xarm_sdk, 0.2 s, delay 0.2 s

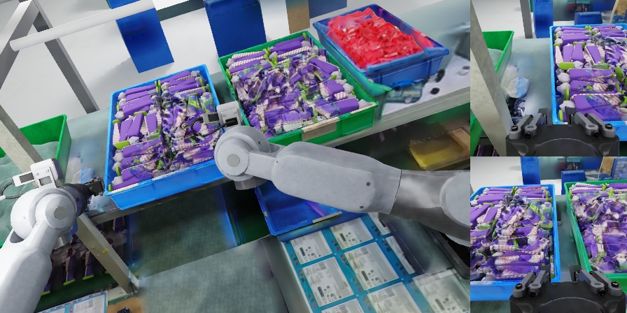R 723 59 509, 83 8 -55, 10 -100 0, 29. L 691 408 507, 83 8 -56, 10 -100 0, 27. Camera 1 7 1096, 75 6 -66, -12 -97 -22
right.set_servo_cartesian([723.0, 58.6, 508.8, -179.7, -56.5, 5.4])
right.set_gripper_position(270)
left.set_servo_cartesian([690.7, 408.1, 507.3, 179.7, -56.2, 5.8])
left.set_gripper_position(258)

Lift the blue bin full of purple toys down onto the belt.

right.set_servo_cartesian([786.4, 65.8, 478.5, -180.0, -56.2, 5.8])
right.set_gripper_position(196)
left.set_servo_cartesian([752.8, 416.2, 478.4, 180.5, -55.9, 5.2])
left.set_gripper_position(195)
